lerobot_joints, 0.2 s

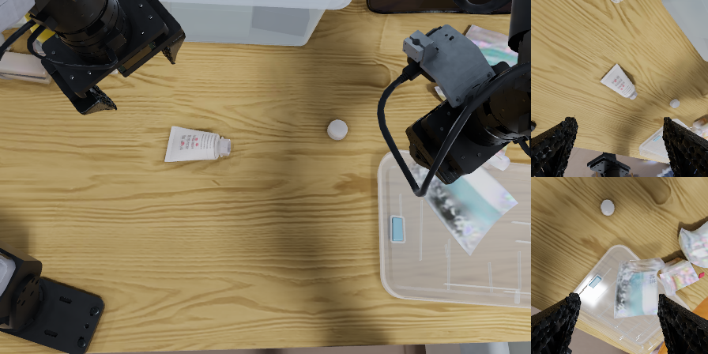R joints 9 88 83 -74 -3 -46, 299 -170 175, 17 9 -98, 82 -57 9, 71. L joints -9 78 73 -74 11 -66, 251 160 171, 14 -21 -97, 81 -54 23, 78. Camera -2 -1 707, 34 0 -94, 30 -95 11
{"right_j1.pos": 9.4, "right_j2.pos": 88.3, "right_j3.pos": 82.9, "right_j4.pos": -74.1, "right_j5.pos": -3.0, "right_j6.pos": -46.3, "right_grip.pos": 75, "left_j1.pos": -9.3, "left_j2.pos": 78.5, "left_j3.pos": 72.9, "left_j4.pos": -74.2, "left_j5.pos": 10.7, "left_j6.pos": -66.2, "left_grip.pos": 82}

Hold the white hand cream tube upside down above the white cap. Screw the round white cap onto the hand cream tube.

{"right_j1.pos": 13.7, "right_j2.pos": 93.0, "right_j3.pos": 81.9, "right_j4.pos": -71.3, "right_j5.pos": -1.9, "right_j6.pos": -51.0, "right_grip.pos": 71, "left_j1.pos": -10.1, "left_j2.pos": 79.5, "left_j3.pos": 67.7, "left_j4.pos": -69.2, "left_j5.pos": 15.8, "left_j6.pos": -76.2, "left_grip.pos": 79}
